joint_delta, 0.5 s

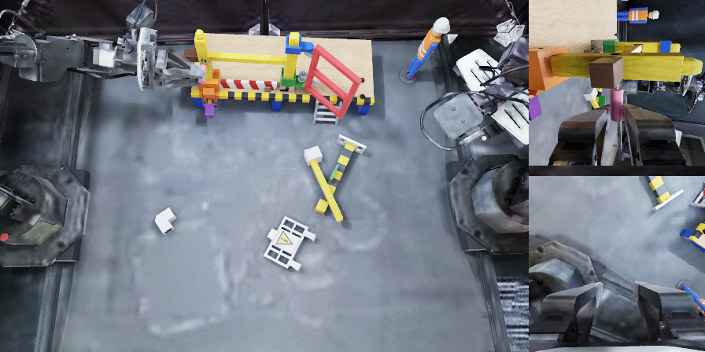R joints -34 -37 37 0 88 -61, 94 -326 212, 1 1 -100, 89 46 1, 32. L joints 63 7 45 -100 63 52, 229 128 157, -6 -96 -26, -3 -26 97, 9. Camera -177 20 787, 31 -1 -95, -3 -100 0

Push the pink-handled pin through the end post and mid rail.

R500500500500500500499 L509513483508504494491
